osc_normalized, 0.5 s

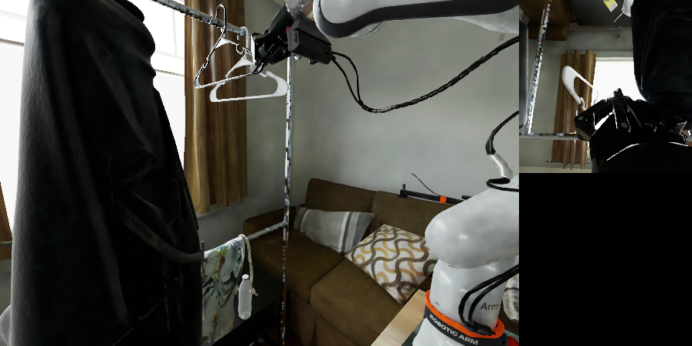R 441 250 1018, 88 8 -47, -9 100 0, 7. Camera -82 613 833, 80 -58 -17, -58 -81 0

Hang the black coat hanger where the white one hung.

[-0.010, -0.002, -0.215, 0.000, 0.000, 0.000, 0.90]
